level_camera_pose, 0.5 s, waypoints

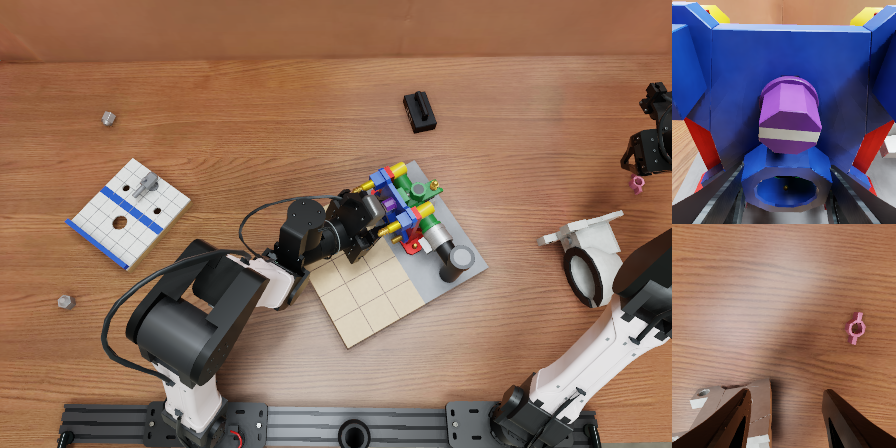R 512 723 389, -2 97 25, 99 -1 11, 44. L 83 789 317, 84 27 46, 48 0 -88, 44. Camera 888, 0 93 36, 100 0 0
R628681347498597525599499511044 L521697329584527546548500412044

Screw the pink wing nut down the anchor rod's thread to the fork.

R651698353501597524600499498045 L521697329584527546548500412000
